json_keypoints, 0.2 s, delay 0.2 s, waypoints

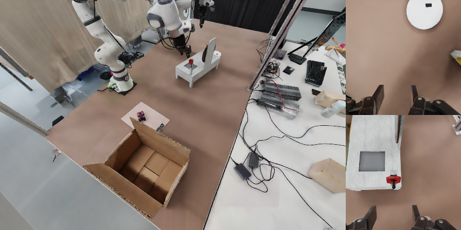R 473 -309 338, 20 34 -92, 95 -29 10, 58. L 319 336 270, 0 0 -100, 52 -86 0, 44. Camera 853 -1111 864, -31 50 -81, 86 51 -2
{"right": {"points": [448.7, -350.8, 448.2, 435.6, -298.2, 334.2, 510.0, -320.7, 342.0]}, "left": {"points": [319.0, 336.7, 390.0, 335.4, 308.8, 270.1, 302.2, 363.8, 270.0]}}

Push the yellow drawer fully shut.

{"right": {"points": [431.9, -365.3, 450.0, 421.0, -315.1, 334.8, 495.1, -336.2, 344.8]}, "left": {"points": [319.0, 336.2, 390.1, 335.3, 308.5, 270.1, 302.5, 363.2, 270.0]}}
